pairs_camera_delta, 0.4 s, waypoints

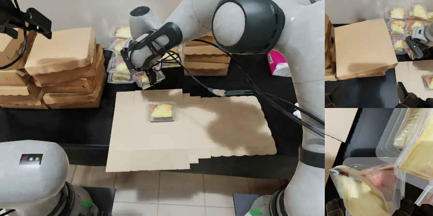R -66 -142 979, 2 52 85, -42 -77 48, 78. L -339 -190 539, 4 11 99, 100 3 -4, 89. Camera 724, -3 -59 -81

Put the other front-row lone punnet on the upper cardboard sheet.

R: position x=-9 y=+2 z=+8 rotation rx=-1.9 ry=-1.5 rz=-0.2 grip=-44
